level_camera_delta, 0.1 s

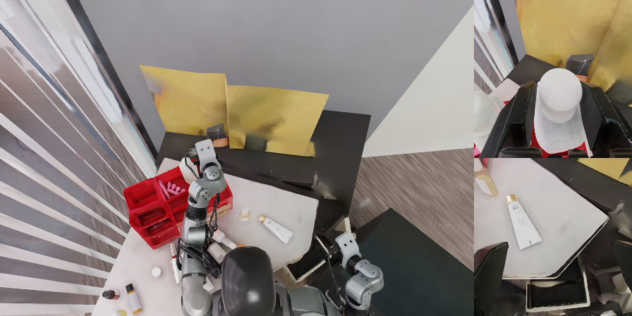R 296 916 191, -39 59 71, 88 1 48, 82. L -109 811 460, -27 46 85, 95 0 31, 33. Camera 1120, 0 88 47, 100 0 0

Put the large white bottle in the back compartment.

R500500500500500500501 L498507501500499500467
